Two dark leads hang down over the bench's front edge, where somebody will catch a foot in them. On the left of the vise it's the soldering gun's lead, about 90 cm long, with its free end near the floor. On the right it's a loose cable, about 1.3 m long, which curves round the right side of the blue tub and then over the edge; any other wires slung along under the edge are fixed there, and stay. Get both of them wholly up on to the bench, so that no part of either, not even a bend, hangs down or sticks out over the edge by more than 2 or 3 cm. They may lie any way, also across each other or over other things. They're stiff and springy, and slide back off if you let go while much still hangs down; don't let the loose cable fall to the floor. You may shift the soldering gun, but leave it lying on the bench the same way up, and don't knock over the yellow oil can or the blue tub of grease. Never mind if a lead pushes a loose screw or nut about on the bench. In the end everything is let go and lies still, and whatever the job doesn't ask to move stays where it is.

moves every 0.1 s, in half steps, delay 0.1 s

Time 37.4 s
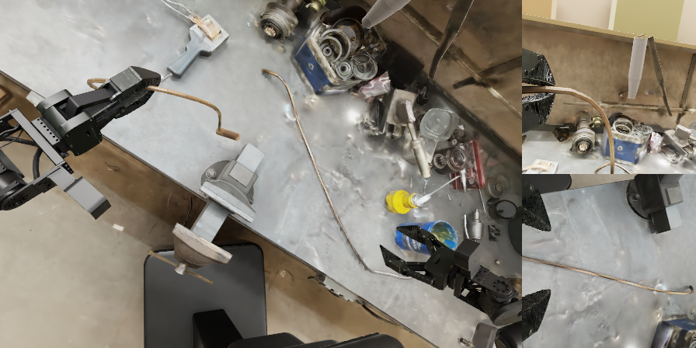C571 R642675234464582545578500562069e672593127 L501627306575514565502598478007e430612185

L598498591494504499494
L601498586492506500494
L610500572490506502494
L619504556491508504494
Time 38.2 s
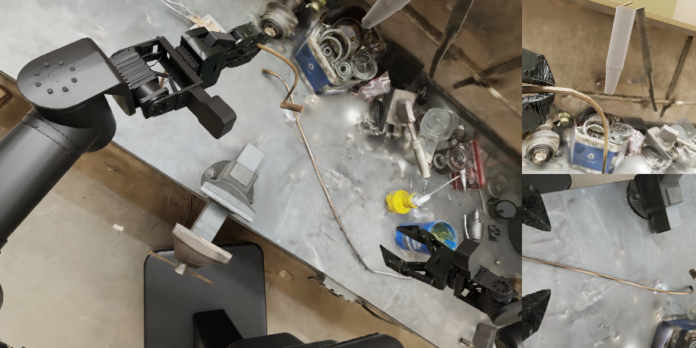C571 R642675234464582545578500562069e672593127 L549629329581526552492593465007e451605224

L628496459495522512494
L627498457493522512494
L616520461494518516494
L609542465493516520494
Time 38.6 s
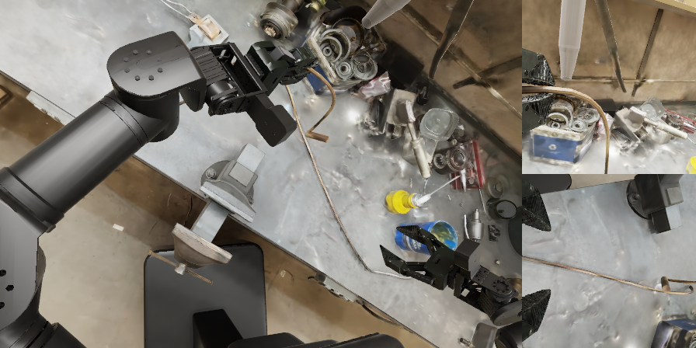C571 R642675234464582545578500562069e672593127 L575632321585537538478590462007e463601233

L569578479491512523494
L532600496493506522494
L493616512493498520494
L479616513493496520494
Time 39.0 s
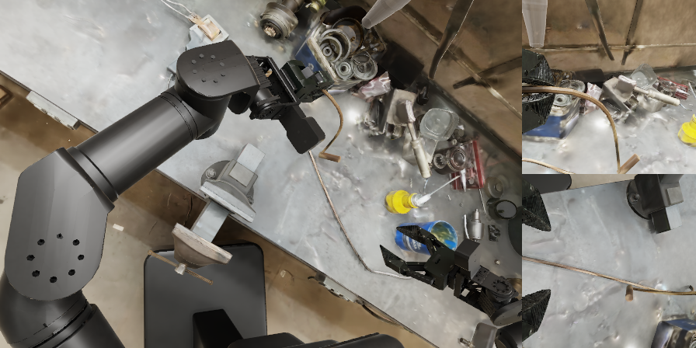C571 R642675234464582545578500562069e672593127 L587648317580552529461583459007e475602239

L469616518493494520494
L471618515493494520494
L468620514493496520494
L468618514493496520494
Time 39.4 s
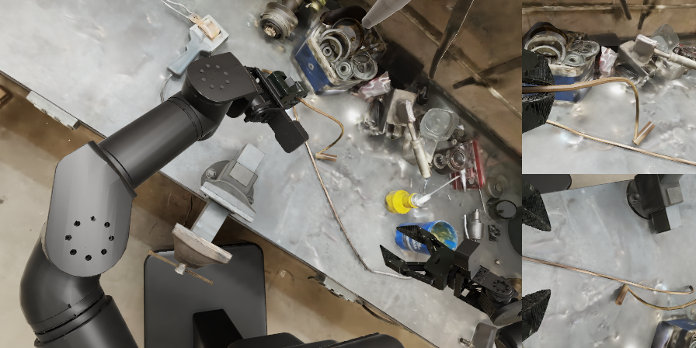C571 R642675234464582545578500562069e672593127 L582671320571564529452574454007e479607241

L469618516492494518494
L468620514493496520494
L466622512493496520494
L468618512493496520494
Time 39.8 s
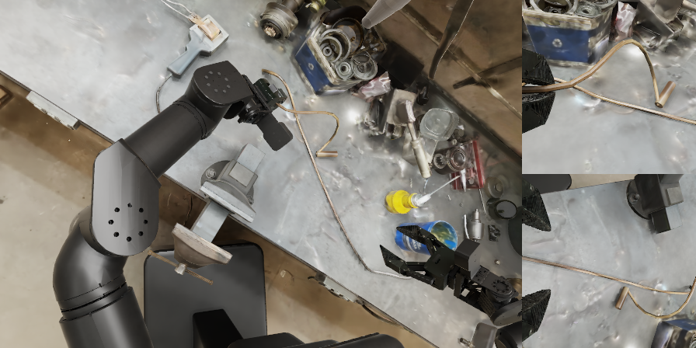C571 R642675234464582545578500562069e672593127 L576694324561574528444565449007e487616243

L473604509494496518494
L478586510495496514494e540558496
L483558508496496509494e528546495
L491536506
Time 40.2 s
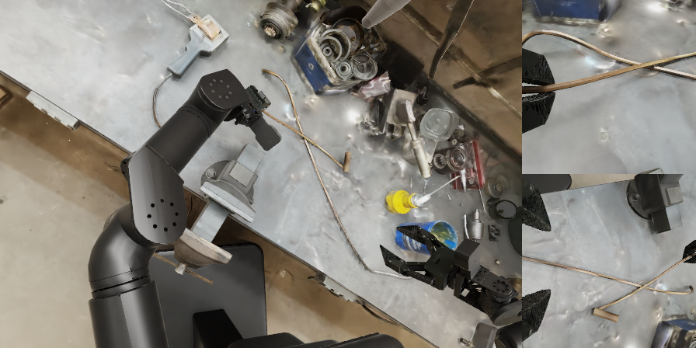C571 R642675234464582545578500562069e672593127 L570715326550583526438555444007e495626243

L497516503
L497506503
hold
hold
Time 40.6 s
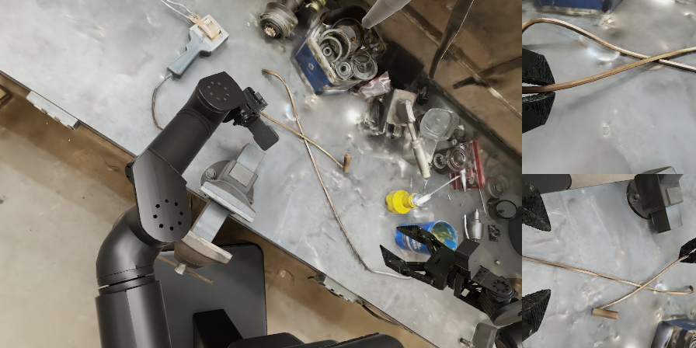C571 R642675234464582545578500562069e672593127 L570717326550583526438555444007e497629243

hold
hold
L499500502500500502540
L499500502500500502540
L500500500500500500540
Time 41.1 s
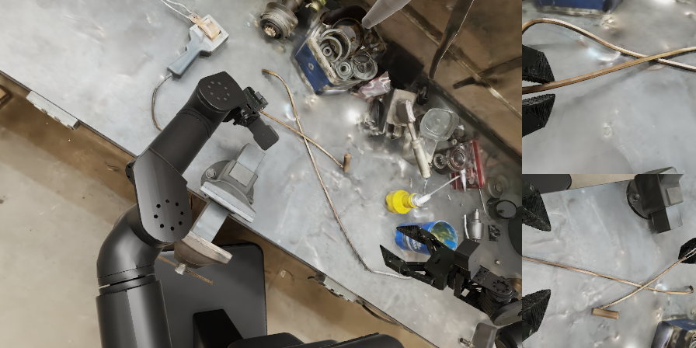C571 R642675234464582545578500562069e672593127 L570717326550583526438555444022e497629243

L498500500500500500540
L498500500500500500540
L498500500500500500540
L498500500500500500527
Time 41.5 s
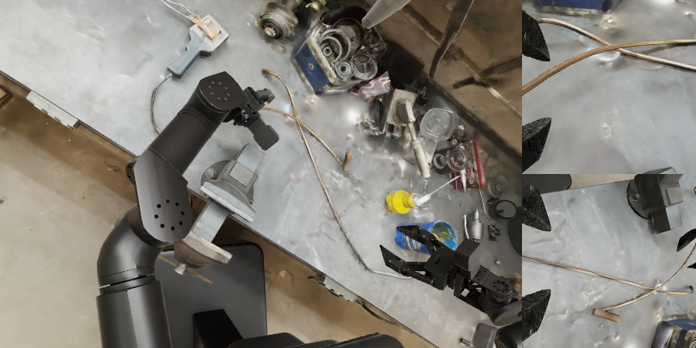C571 R642675234464582545578500562069e672593127 L570717326550583526438555444079e497629243

L500500500500500500515
L500500500500500500506
hold
hold
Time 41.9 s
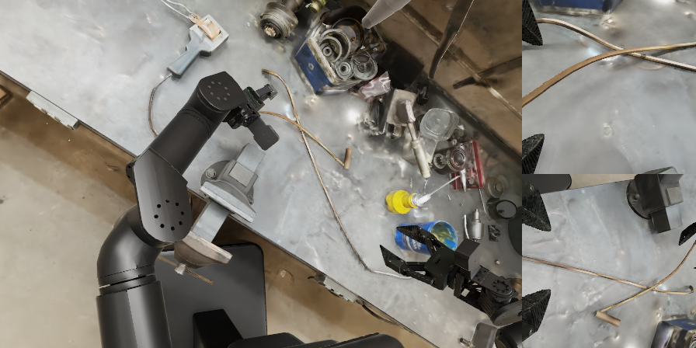C571 R642675234464582545578500562069e672593127 L570717326550583526438555444095e497629243

hold
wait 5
L493488498
L486476493
L468444485
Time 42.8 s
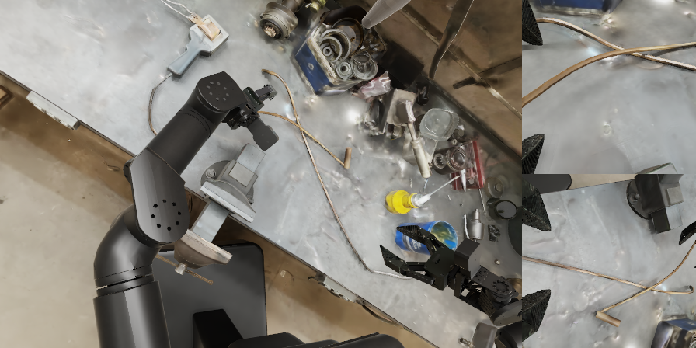C571 R642675234464582545578500562069e672593127 L568715325550583526438555444095e492625243

L457420475
L444404472495486497500
L441402467488472493500
L444410466485462487500
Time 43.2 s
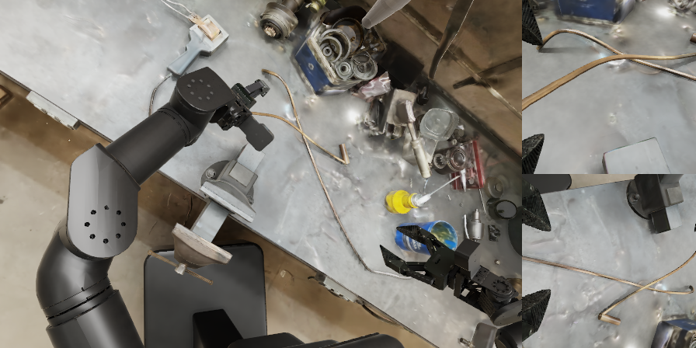C571 R642675234464582545578500562069e672593127 L558701321549583527443553437095e478616240

L450422471482456486500
L455432468480456486500
L456430470481456488500e443476462
L461438475485464489500e455482468
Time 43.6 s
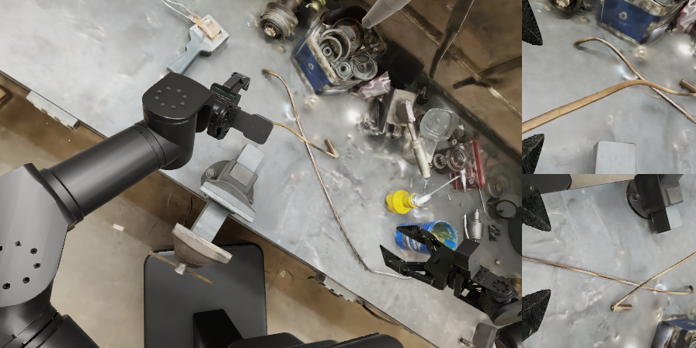C571 R642675234464582545578500562069e672593127 L546687315546583531473546415095e462608233

L472446478489472488500
L482466486492480494500
L490476492497488497500
L499488494
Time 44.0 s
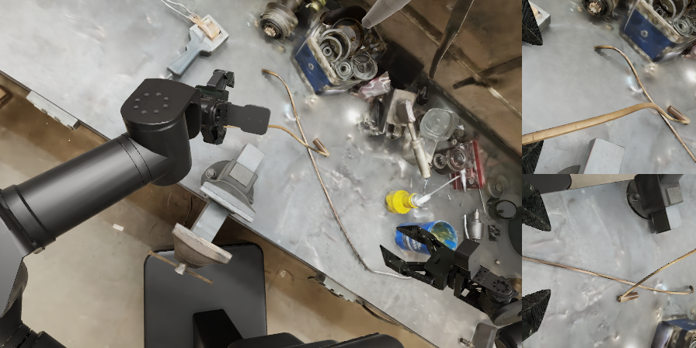C571 R642675234464582545578500562069e672593127 L540678311545583533493540409095e456605228

L501494498
L506496499
L504496499
L504498499
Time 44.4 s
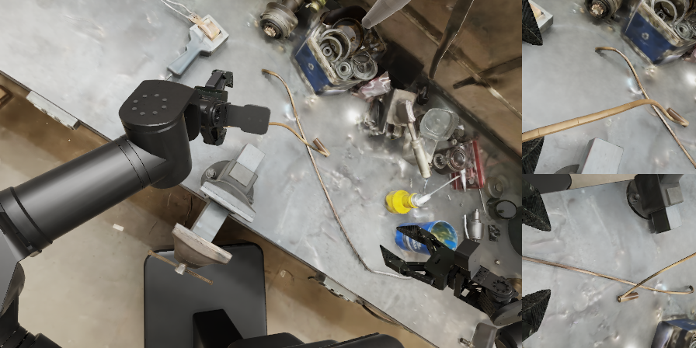C571 R642675234464582545578500562069e672593127 L539677311545583534495540408095e455604228

hold
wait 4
L505506505498502500500
L513514509499506502500
L526536521498510507500
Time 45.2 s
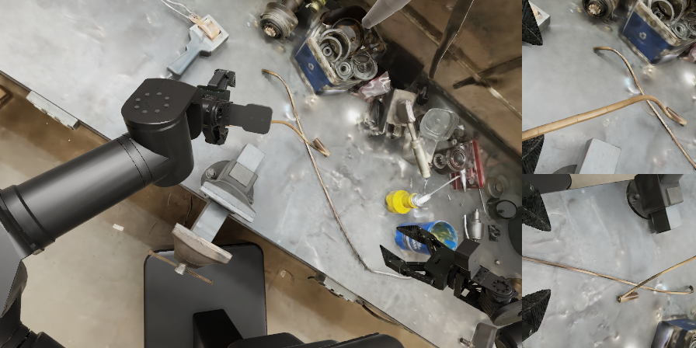C571 R642675234464582545578500562069e672593127 L541678312545583533493540409095e458605230

L538556528496514509500
L547570532494518510500
L546574536495520512500
L546578538495518512500
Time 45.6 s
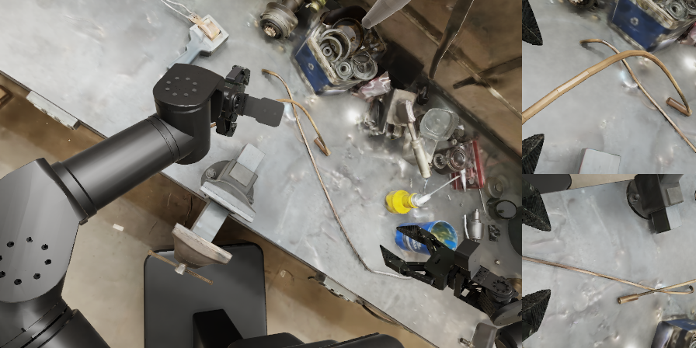C571 R642675234464582545578500562069e672593127 L551689319544587524478537410095e471610237

L546578536496516509500
L536584528496512509500
L526588522496508507500
L517590512497504505500
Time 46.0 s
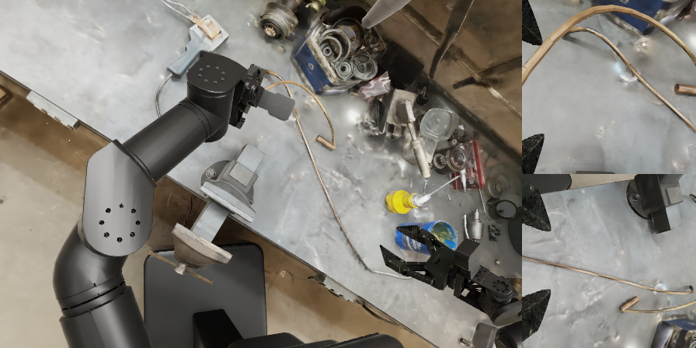C571 R642675234464582545578500562069e672593127 L561703325541589518466534412095e488619243

L510590506
L498584490495500505500
L487578479492500508500
L473556465488500511500
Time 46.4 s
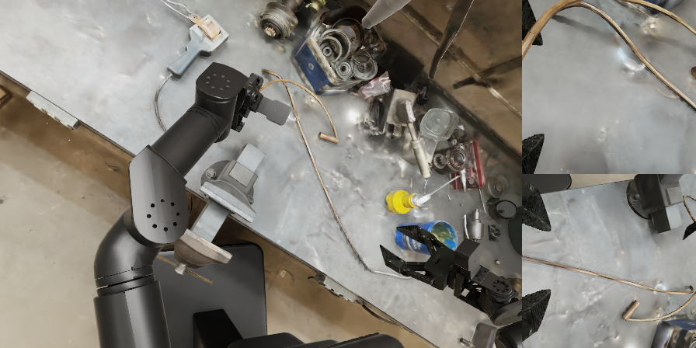C571 R642675234464582545578500562069e672593127 L563717325539590516465531412095e497627243

L464536455484502512500
L460520452484502512500
L459514457487500514500e468500497
L460512454487500514500e470500497
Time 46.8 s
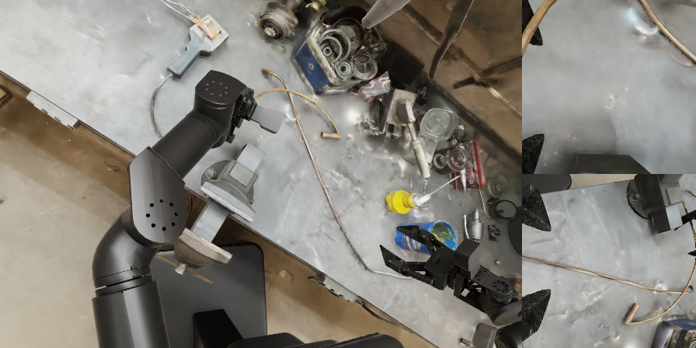C571 R642675234464582545578500562069e672593127 L556724316531595507462519409095e495628243

L468512452486500510500
L470512460488502509500
L470508470490500509500
L478506479493500506500
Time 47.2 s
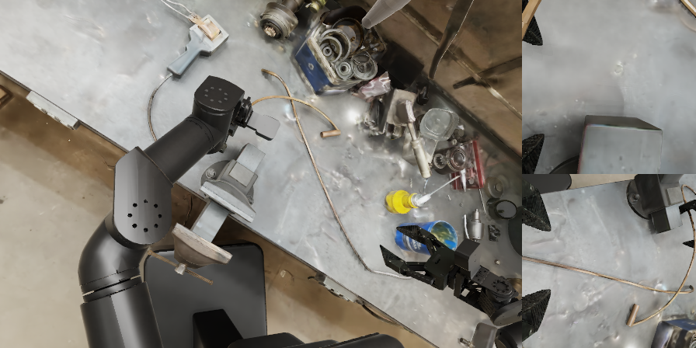C571 R642675234464582545578500562069e672593127 L550726308525597498461508408095e491627243

L484506485497500505500
L488504493
L493502498
L494502499
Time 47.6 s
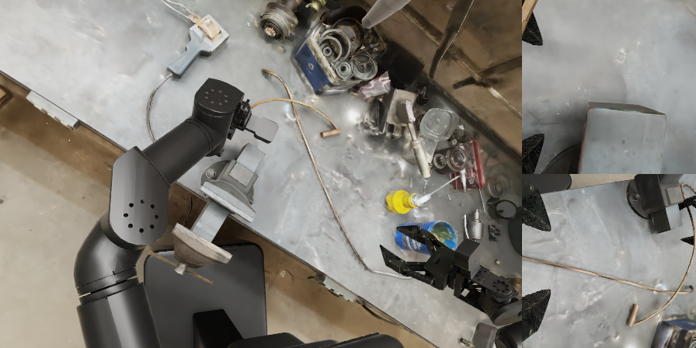C571 R642675234464582545578500562069e672593127 L548726305523597496460506408095e490627242

L494504499
L494504499
L494502499
L496502499
L496502499
L496502499
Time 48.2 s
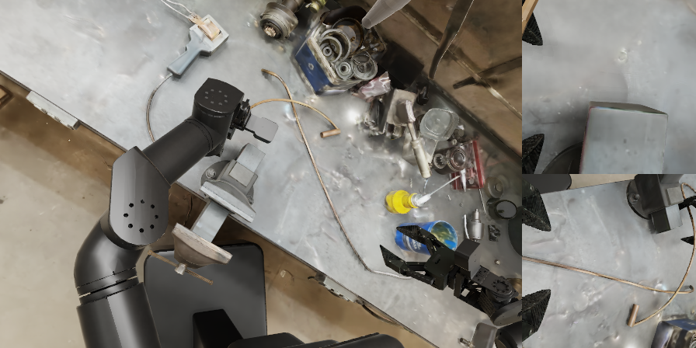C571 R642675234464582545578500562069e672593127 L548726305522597496461505408095e490627242

hold
hold
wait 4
L502494501497498497500
L502490501497494495500
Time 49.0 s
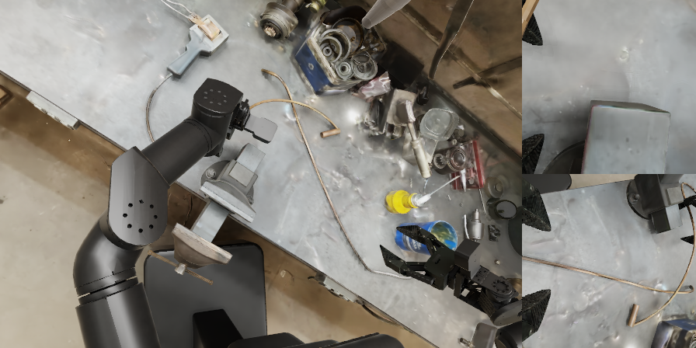C571 R642675234464582545578500562069e672593127 L548726305523597495461504408095e489626242

L507476502495486489500
L511466502494480483500
L512448505496484483500
L509436504498488484500
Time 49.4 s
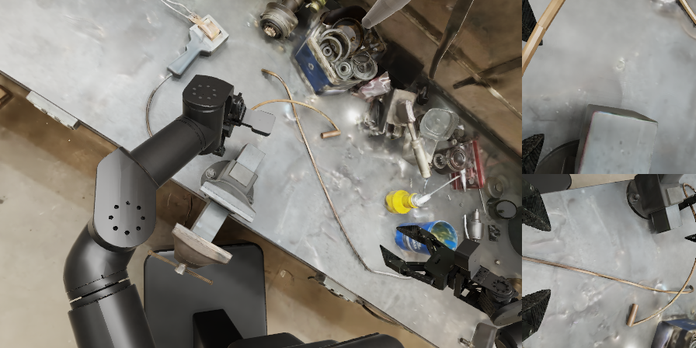C571 R642675234464582545578500562069e672593127 L548722305531595494471504404095e485625242

L508426506501492485500
L506424507501496487500
L503420505502498489500
L501418506502496491500
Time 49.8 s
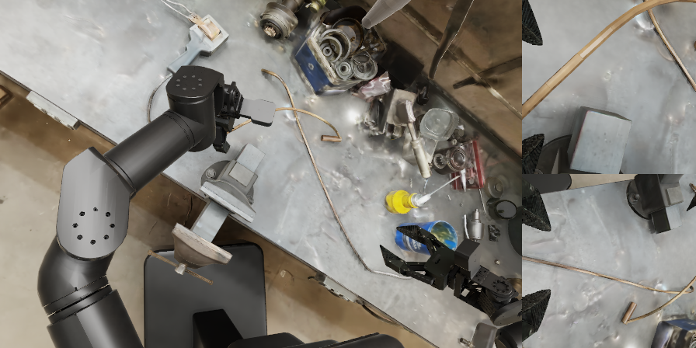C571 R642675234464582545578500562069e672593127 L549708305540592495476505403095e478620240

L492414508502498493500
L485410506502500493500
L482420509
L483432506
